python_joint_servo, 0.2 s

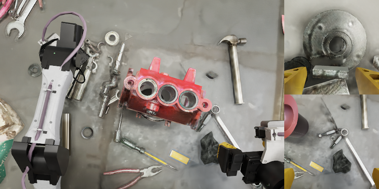R joints -12 77 98 -85 -6 -11, 272 -269 314, 45 2 -89, 2 -100 -1, 94. L joints -7 149 136 -66 -14 -49, 544 206 30, 21 23 -95, 69 -72 -3, 61. Camera 349 9 808, 9 -8 -99, -2 -100 7
right.servo_j([-0.204, 1.344, 1.710, -1.478, -0.104, -0.196])
right.gripper.move(0.094)
left.servo_j([-0.120, 2.606, 2.368, -1.145, -0.253, -0.855])
left.gripper.move(0.061)

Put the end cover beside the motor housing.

left.servo_j([-0.121, 2.590, 2.331, -1.118, -0.253, -0.856])
left.gripper.move(0.062)
